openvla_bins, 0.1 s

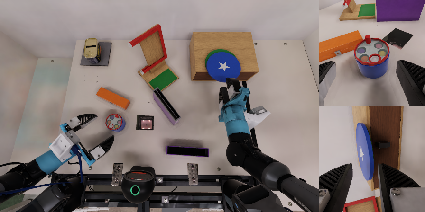R 237 -72 511, 9 -82 56, -3 56 83, 36. L -208 81 529, 65 -48 59, 66 74 -14, 89. Camera 585, -1 -28 -96

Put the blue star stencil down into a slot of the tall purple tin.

128 128 127 128 128 128 98 128 128 128 128 128 128 244
